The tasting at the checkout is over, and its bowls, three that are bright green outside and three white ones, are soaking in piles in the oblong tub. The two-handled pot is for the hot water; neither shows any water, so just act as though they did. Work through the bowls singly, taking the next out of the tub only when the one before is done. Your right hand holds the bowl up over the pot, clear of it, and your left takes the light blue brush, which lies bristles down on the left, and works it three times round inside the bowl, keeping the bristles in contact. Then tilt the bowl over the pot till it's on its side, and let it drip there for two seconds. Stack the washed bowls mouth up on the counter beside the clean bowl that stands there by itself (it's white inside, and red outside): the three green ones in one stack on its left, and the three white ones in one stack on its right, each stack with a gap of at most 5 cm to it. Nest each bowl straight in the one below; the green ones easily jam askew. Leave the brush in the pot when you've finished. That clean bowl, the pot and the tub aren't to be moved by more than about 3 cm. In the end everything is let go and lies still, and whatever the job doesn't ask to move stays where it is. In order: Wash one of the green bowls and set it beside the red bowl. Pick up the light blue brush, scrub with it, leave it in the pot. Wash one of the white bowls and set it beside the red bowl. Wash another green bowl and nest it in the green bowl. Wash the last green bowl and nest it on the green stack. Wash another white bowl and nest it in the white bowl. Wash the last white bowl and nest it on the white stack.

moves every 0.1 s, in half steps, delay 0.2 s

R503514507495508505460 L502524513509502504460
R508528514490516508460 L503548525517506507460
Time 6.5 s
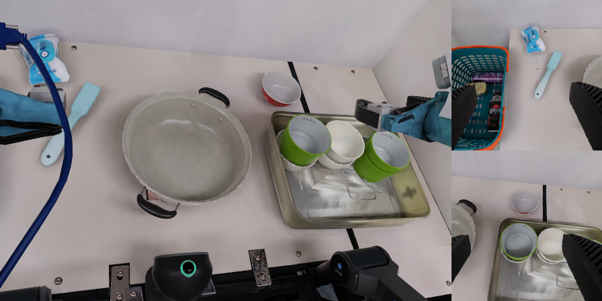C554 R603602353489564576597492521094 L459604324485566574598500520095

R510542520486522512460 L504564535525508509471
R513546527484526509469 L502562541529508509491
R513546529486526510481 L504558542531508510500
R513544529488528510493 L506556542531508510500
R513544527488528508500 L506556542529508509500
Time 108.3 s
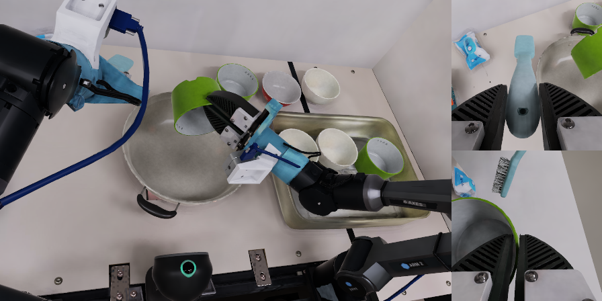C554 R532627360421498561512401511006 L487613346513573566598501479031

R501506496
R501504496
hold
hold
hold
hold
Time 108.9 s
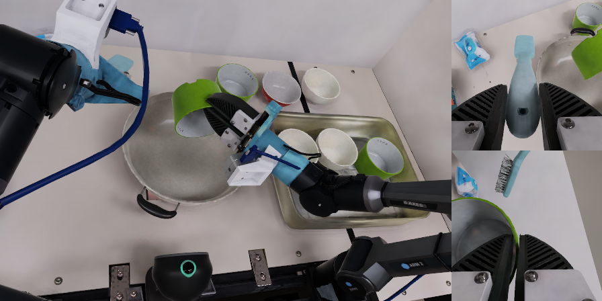C554 R532628359421499561510401511006 L487613346513573566598501479030

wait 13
R496504524485504503495
R493506548473508505495
R492510566460512507495
R496514577454516508495
R500520577452518507495
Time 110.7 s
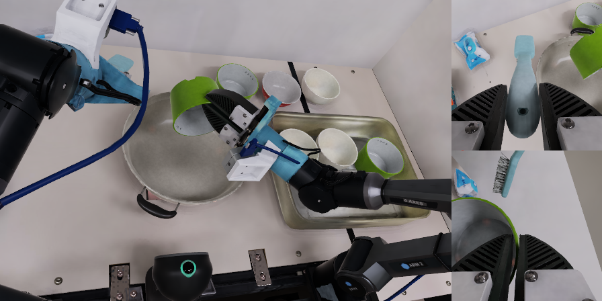C554 R531627364422501563514403520006 L487613346513573566598501479031

R504522576452520507495
R511520573452520507495
R515518572452522507495
R519518571453524510495
R520520567453524510495
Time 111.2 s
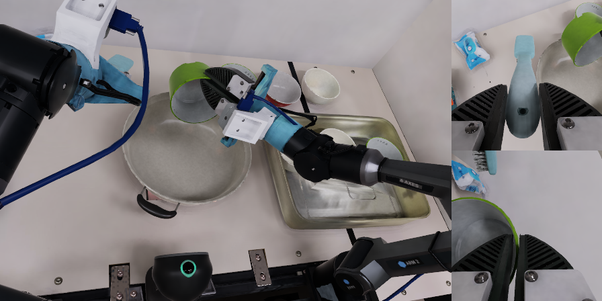C554 R532628377430517569524414545006 L487613346513573566598501479031

R524526566455524512495
R528528566453526513495
R531528565455528514495
R531528561457528512495
R534528557459528513495
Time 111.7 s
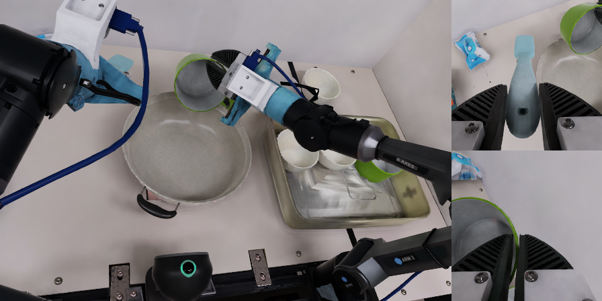C554 R536631389439531573539432562006 L487613346513573566598501479031

R538528558457530514495
R541528554456532516495
R543528553458532517495
R544526549460534517495
R546526547460534517495
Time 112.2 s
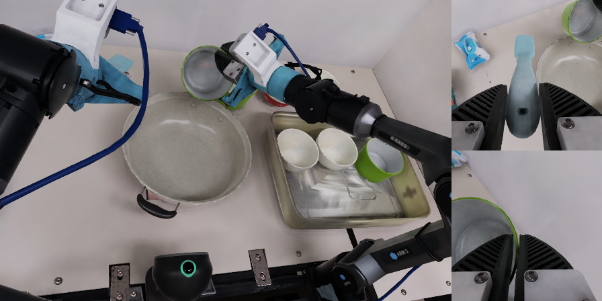C554 R543635401451546574558454567006 L487613346513573566598501479031

R547526543460534517495
R549526542463534515495
R552528538463536515495
R555530535463536515495
R555532533464536516495
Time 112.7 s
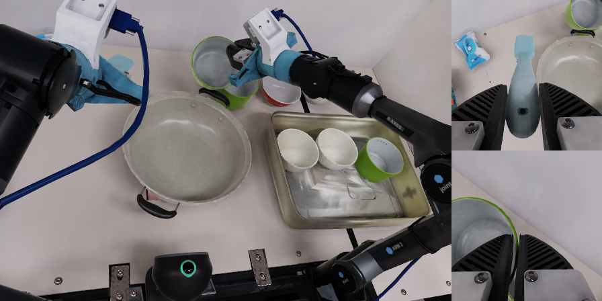C554 R550638408460557572575474561006 L487613346513573566598501479031

R557532531464536516495
R556532527464538516495
R556532525466540516495
R557532521466540516495
R559532519468540516495
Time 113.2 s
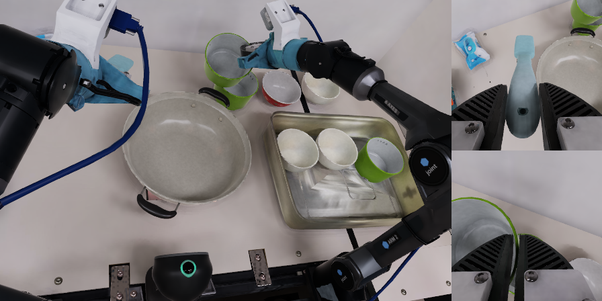C554 R560643414471568568589494545006 L487613346513573566598501479030

R558532517469538514495
R553530512473534513495
R543526508478528510495
R532526504482522507495
R524526502485516505495
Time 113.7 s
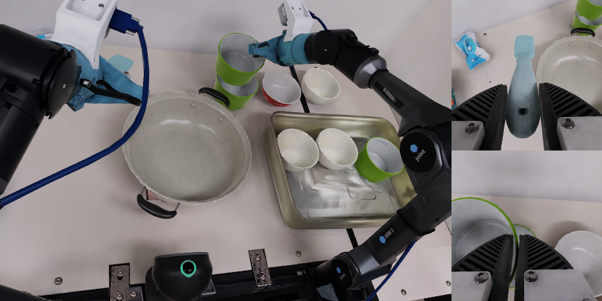C554 R570648417480576562597508522006 L487613346513573566598501479030

R520524502487512504495
R520524502489510502495
R520524502489512504495
R518524501489512504495
R516522499491510502495
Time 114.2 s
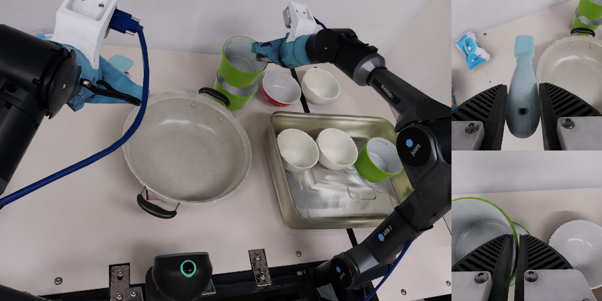C554 R572651418482578560598511516006 L487613346513573566598501479030

R513516498491508502495
R511512498494506501495
R513512498494504501495
R511512498494504501495
R511512498494504499495
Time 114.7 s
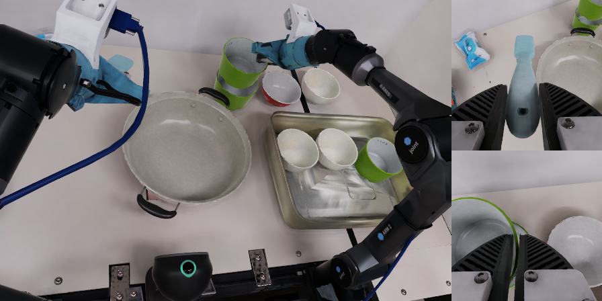C554 R573652418482579559598512513006 L487613346513573566598501479030

R509510498494502499495
R505506497
hold
hold
hold
